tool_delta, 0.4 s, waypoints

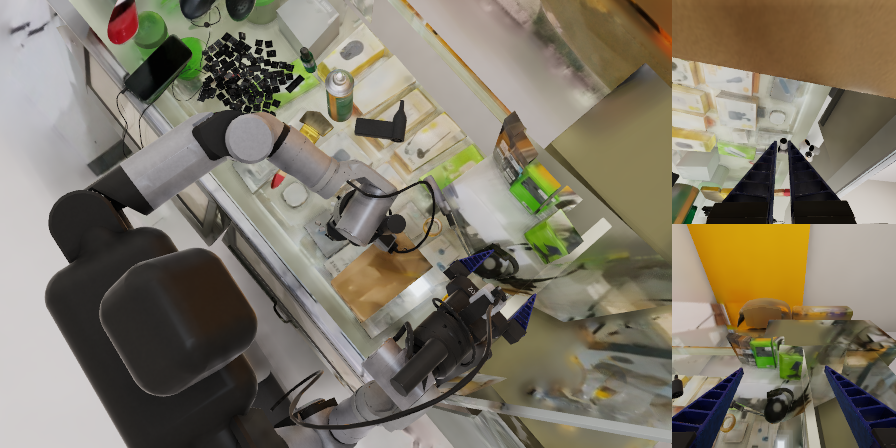R 307 1093 126, 73 24 64, 67 -1 -75, 103. L 5 1367 288, -15 98 11, -59 0 -81, 16. Camera 1379, 0 98 20, 100 0 0

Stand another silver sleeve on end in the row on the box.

L500500500500500500484
